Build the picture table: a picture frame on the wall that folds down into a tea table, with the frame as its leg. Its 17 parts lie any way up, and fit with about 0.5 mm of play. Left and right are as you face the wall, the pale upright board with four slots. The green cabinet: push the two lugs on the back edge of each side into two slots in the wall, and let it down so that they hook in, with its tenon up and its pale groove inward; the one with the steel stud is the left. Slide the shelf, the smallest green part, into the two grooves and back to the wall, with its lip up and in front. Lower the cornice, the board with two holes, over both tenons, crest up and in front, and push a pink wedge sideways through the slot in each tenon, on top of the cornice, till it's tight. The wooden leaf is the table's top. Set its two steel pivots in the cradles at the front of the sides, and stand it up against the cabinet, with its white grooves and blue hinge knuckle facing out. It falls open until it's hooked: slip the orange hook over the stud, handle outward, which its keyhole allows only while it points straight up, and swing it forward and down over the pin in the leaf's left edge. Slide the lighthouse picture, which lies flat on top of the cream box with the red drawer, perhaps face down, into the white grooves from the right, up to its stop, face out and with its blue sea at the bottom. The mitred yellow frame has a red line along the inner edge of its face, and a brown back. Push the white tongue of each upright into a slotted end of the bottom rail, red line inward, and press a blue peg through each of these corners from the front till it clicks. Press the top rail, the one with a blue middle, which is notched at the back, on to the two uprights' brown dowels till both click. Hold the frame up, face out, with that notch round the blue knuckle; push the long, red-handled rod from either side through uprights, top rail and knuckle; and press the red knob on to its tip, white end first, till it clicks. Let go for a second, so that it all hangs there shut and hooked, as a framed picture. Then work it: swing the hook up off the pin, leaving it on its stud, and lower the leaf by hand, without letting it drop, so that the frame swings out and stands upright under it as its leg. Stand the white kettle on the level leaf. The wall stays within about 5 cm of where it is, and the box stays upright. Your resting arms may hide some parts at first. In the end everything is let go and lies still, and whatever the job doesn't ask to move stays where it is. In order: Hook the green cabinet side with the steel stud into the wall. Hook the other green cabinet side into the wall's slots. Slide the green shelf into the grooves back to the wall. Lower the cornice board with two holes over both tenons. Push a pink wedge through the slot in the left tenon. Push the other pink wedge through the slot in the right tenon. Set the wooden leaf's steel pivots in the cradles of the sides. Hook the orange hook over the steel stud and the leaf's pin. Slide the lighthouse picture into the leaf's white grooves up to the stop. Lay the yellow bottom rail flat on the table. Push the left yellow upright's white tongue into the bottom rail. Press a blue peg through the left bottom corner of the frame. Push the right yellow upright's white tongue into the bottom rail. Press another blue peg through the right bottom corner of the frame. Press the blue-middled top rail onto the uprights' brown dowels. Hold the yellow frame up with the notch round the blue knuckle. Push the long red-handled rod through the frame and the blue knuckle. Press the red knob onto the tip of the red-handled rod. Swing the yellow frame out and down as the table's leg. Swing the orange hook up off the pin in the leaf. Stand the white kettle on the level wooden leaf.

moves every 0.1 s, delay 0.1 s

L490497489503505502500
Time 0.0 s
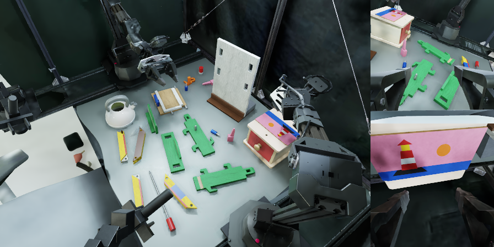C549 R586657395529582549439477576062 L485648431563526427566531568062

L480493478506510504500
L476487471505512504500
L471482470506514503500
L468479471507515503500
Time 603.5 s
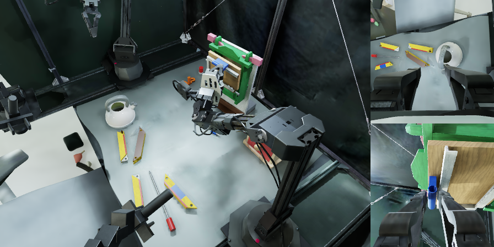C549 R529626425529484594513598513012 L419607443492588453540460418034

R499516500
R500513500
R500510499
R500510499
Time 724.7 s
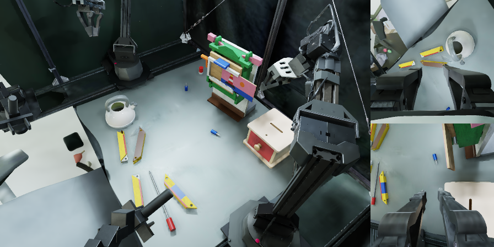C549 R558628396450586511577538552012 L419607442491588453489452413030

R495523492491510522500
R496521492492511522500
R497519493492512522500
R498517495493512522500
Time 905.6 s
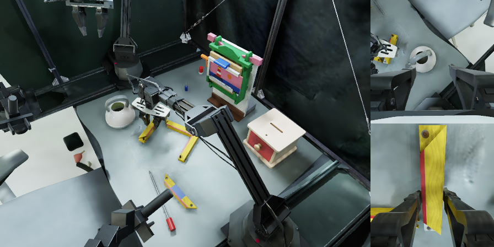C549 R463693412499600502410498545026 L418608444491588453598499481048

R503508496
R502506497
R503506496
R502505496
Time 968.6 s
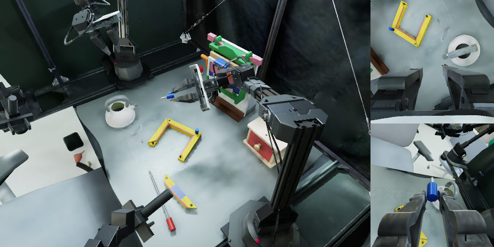C549 R484635398406534493476450583014 L433616436523592468597475499028

L466488514492507517500
L471492511494506514500
L469488513493507515500
L464485517492508518500
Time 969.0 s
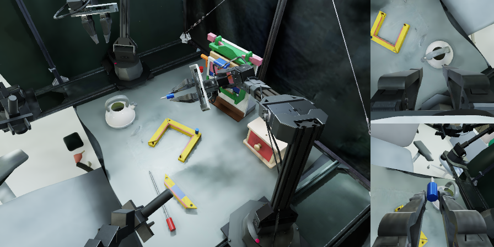C549 R484635398406534493476450583014 L424610441504590457600493494028

L473491511495506513500
L484499503498504507500
L492504498501502503500
L494506497
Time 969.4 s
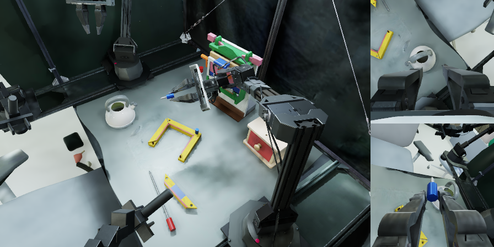C549 R484635398406534493476450583014 L419606445493587451599503490028

L495507497
L495507496
L495506496
L495507496
L495506496
L495506496
L495506496
L495506496
L495506496
R497511498503496494490 L495506496
R494524497505492488490 L495506496
R491531496507489484490 L495507496
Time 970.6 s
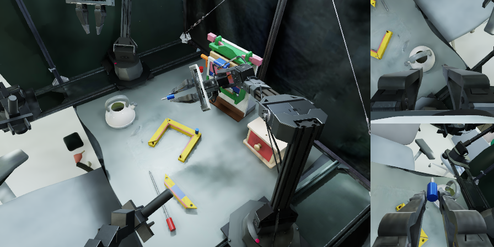C549 R484639398409540491470449581014 L419606445493587451599503490028

R490533495508487482490 L495506496
R492532497509487482490 L495507496
R494532500510488482490 L495506496
R497531501510488483490 L495506497
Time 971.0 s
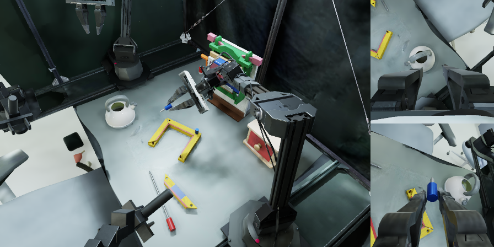C549 R482650397421560484448451570014 L419606445493587451599503490028

R498530503510488483490 L495507496
R498528505511489483490 L495506496
R498527506511489483490 L495507496
R499525508512488484490 L495507496
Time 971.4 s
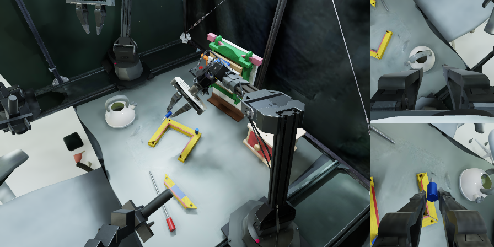C549 R482660398438576483430455556014 L419606445493587451599503490028

R500524510512488484490 L495507496
R500521512513489484490 L495507496
R500520513513489484490 L495507496
R499516515514488485490 L496505497
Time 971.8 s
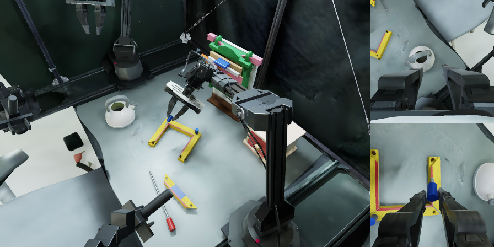C549 R483668402455589487416463539014 L418606445492587451599503490028

R499516516514488485490 L497505497
R498514518514488485490 L497505497
R498511520515489485490 L496505497
R497509521515489485490 L497505497
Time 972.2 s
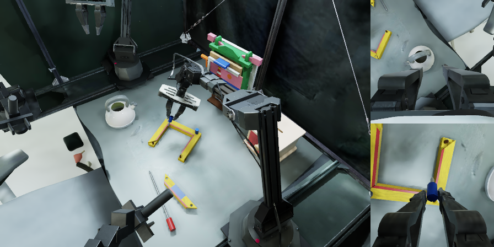C549 R483674408473596497406475522014 L418607445492587451599504490028

R496506522516489486490 L496504496
R494503521515489487490 L497504496
R494501519513491489490 L496504496
R495499517512492491490 L497504497
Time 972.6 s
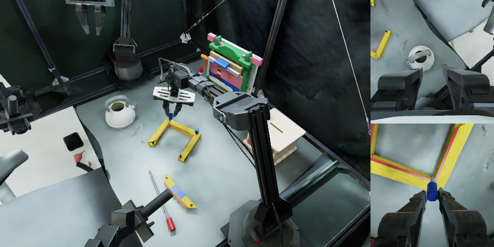C549 R482677415488599510401487507014 L418607445492587451599504490028

R495497510508495495490 L497504497
R496496509507496496490 L496504497
R495495509507496496490 L497504497
R494496509507495495490 L497504497
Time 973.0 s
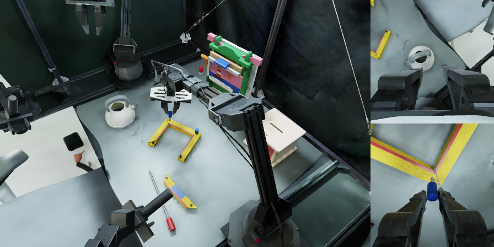C549 R482677418494598517400493502014 L418607445492587451599504490028

R493496510507495495490 L497504497
R493496510507495495490 L497504497
R495495508507496496490 L497504497
R496495505505498498490 L497504497
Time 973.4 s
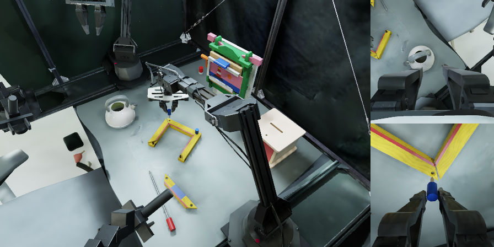C549 R480678421498597522400499497014 L418607445492587451599504490028

R497495503503499500490 L497504497
R496495501 L497504497
R496496501 L497504497
R497495501 L497504497
R497495502 L497504497
R497495501 L497504497
R497496501 L497504497
R497496501 L497504497
R498496502 L497504497
R497496501 L497504497
R497495501 L497504497
R498495502 L497504497
R497496501 L497504497
R497495501 L497504497
R497496501 L497504497
R498495502 L497504497
R497496501 L497504497
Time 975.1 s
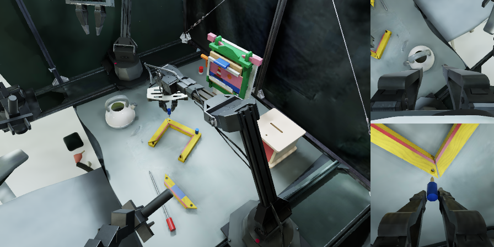C549 R480677421498597524400499496014 L418607445492587451599504490028

R498496501 L497504497
R499496501 L497504497
R498498500 L497504497
R498498500 L497504497
R498497500 L497503497
R499497500 L497504497
R499497500 L497504497
R499498500 L497504497
R499501500 L497504497
R499506500 L497504497
R500510499 L497504497
R502512498 L497504497
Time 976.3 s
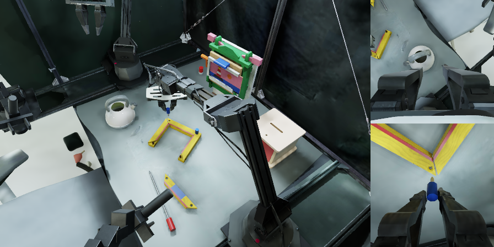C549 R479677422497597526400498495014 L418607445492587452599504490028

R503513497 L497503498
R503515496 L498503499
R503516496499501498490 L498502499
R503515496 L498502500
